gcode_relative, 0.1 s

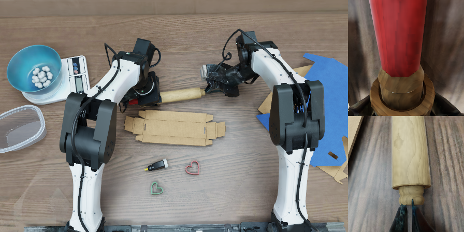R 442 -91 34, -7 66 -75, 100 9 -1, 6. L 424 83 14, 1 -27 -96, 99 12 -2, 36. Camera 26 22 900, 36 0 -93, -2 -100 -1

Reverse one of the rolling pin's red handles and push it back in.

T1 G91 G1 X2.4 Y-4.6 Z1.1 A0.9 B-0.3 C-0.6 S6.0
T2 G91 G1 X0.0 Y5.7 Z1.3 A0.3 B0.0 C0.4 S24.9
